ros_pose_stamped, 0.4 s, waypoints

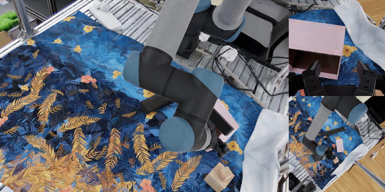R 452 305 133, -65 36 -67, 45 89 5, 62. Camera 913 215 776, -57 -22 -79, -51 85 13
pose: {position: {x: 0.4523, y: 0.3046, z: 0.1325}, orientation: {x: -0.200, y: -0.891, z: -0.117, w: 0.391}}
gripper: {position: 0.0617}

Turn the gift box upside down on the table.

pose: {position: {x: 0.4524, y: 0.3054, z: 0.1531}, orientation: {x: -0.077, y: -0.934, z: -0.102, w: 0.333}}
gripper: {position: 0.0850}
